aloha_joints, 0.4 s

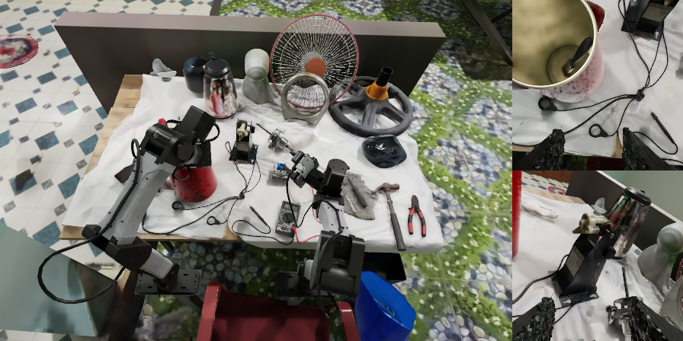R joints -11 73 34 26 -56 -35, 357 -161 228, 70 70 -14, 69 -61 39, 50. L joints -31 86 111 -90 -17 -33, 282 123 336, 51 4 -86, 9 -100 1, 40. Camera -183 -42 996, 54 -1 -84, 1 -100 2
[-0.540, 1.495, 1.937, -1.563, -0.288, -0.568, 0.43, -0.197, 1.279, 0.590, 0.446, -0.978, -0.610, 0.53]

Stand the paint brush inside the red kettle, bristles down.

[-0.556, 1.469, 1.939, -1.579, -0.303, -0.570, 0.43, -0.197, 1.279, 0.590, 0.446, -0.978, -0.610, 0.53]
